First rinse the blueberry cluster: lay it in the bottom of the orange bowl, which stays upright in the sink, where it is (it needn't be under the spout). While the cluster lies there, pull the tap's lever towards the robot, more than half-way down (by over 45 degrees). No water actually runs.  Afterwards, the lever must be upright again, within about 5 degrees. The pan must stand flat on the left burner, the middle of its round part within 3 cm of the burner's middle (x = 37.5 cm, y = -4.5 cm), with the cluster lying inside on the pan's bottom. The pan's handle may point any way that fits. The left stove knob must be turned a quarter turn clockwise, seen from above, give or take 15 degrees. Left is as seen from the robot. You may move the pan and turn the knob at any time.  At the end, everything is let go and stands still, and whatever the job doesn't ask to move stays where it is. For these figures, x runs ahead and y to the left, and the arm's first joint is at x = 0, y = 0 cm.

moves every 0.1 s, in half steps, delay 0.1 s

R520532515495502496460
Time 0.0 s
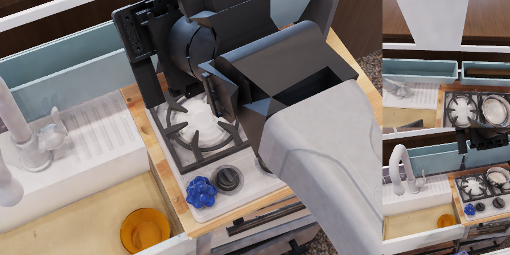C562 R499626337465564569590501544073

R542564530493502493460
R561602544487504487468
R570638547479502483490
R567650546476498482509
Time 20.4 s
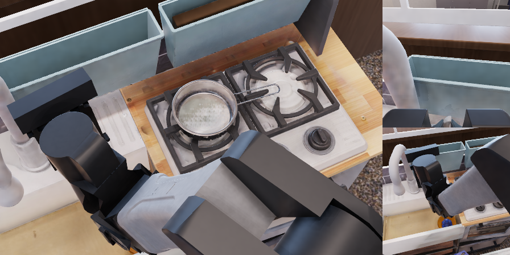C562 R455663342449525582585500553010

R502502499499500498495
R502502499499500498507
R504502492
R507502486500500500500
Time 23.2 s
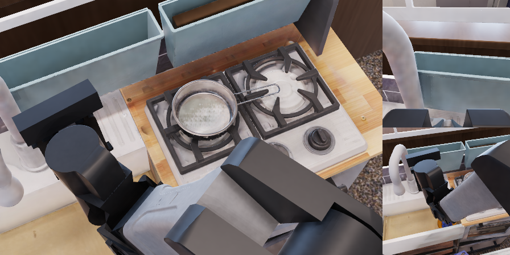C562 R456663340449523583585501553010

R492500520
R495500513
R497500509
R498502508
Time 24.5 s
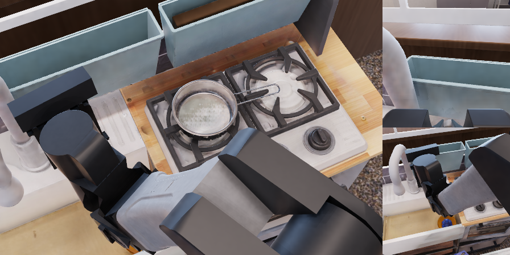C562 R455663343448524582585501553010

R500500500499500498517
R514498478499500498511
R527492458
R549504436491500497500
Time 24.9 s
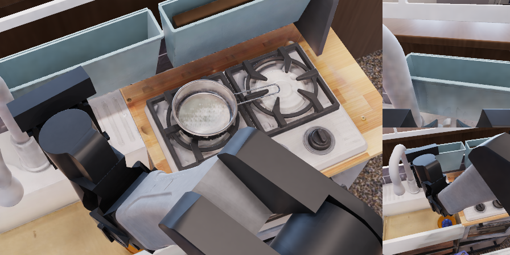C562 R458665341449528582585499553025

R566514422486502493500
R569528420472504487500
R573550419462508480500
R573564422448516470523
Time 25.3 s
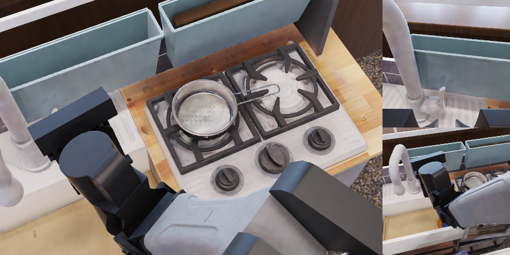C562 R466667332451537579585498553025

R575576418438522462523
R572576418431526455512
R569564420431530455500
R571560419433532454500
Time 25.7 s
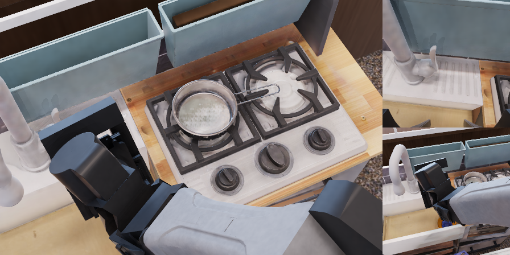C562 R474675323468567567589496546047

R579570413429532449500
R581580416433528451500
R574578427440524458500
R553572450459518475500
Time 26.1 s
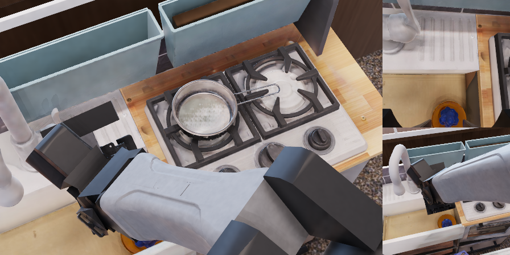C562 R483686313495589544592486538047

R533564473474514486500
R511550491487510499500
R496542501496508505500
R487528506501506509500
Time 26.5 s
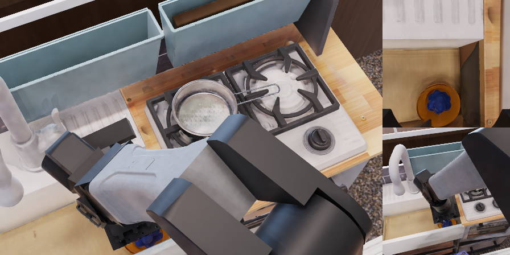C562 R489696309507594532592481535047

R484522506504504509500
R488514503504504509500
R491508501503504508500
R494506499503504508500
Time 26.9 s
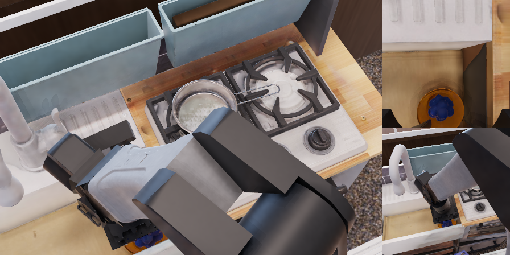C562 R488698311505594533592483535047

R496506498502504506500
R498506497502504506500
R498506497502504506500
R498504497
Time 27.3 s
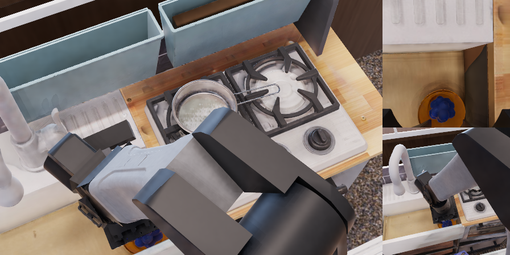C562 R488699310504594533592484535047

R496500501
R494496502
R495496503
R498496501
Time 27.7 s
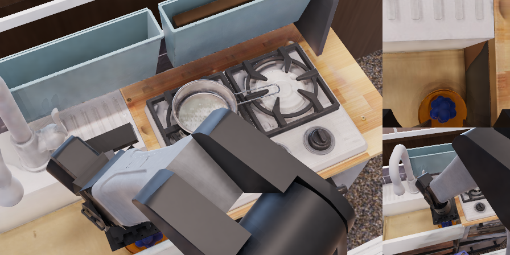C562 R487699310503594533593485533047

R500496500
R500496500
R500496500
R498496501
R498496501
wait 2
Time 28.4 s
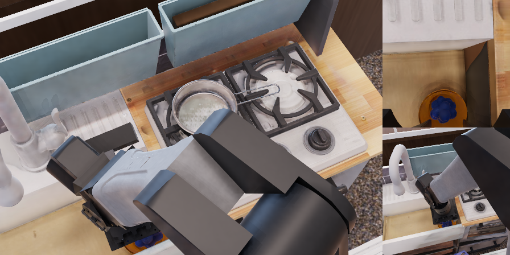C562 R487699310503594534593485533047

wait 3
R498508501
R497516502
R495524503
R493532504
R495536503
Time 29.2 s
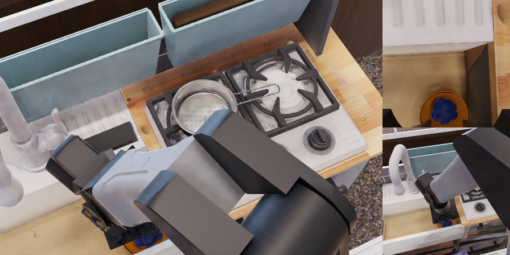C562 R486700311502594535593486533047

R498534501
R498524501
R498518501
R500516500
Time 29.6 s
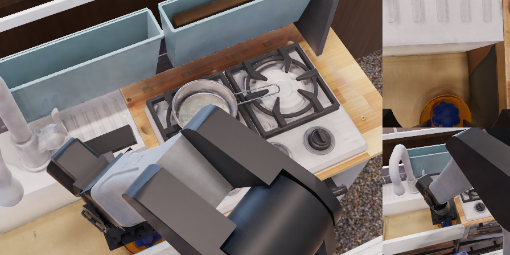C562 R486702311502594535593486533047

R502516499
R502514499
R500508500
hold
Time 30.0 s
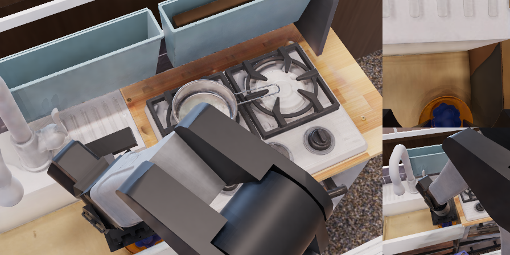C562 R486704311503594533593485533047

R497498502
R497498502
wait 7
R498498501500500500495
R498500501500500500495
R500500500500500500490
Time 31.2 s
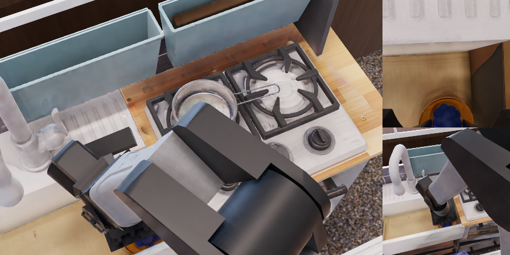C562 R486704311503594534593485533041

R502500499499500498490
R503502498499500498495
R503502498499500498490
R503502498499500498495
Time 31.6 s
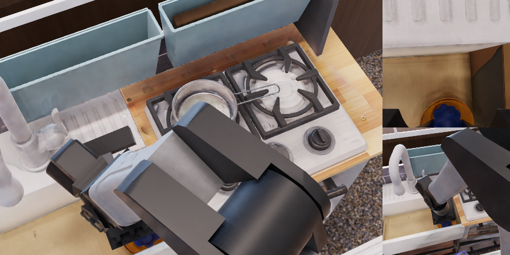C562 R486704311502594534593486533039

R503502498499500498495
R503502498499500498495
R503502498499500498505
R503502498
R503502498
R503502498
R503502498
R503502498
R503502498
hold
R503502498
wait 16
R500478500
R498454501
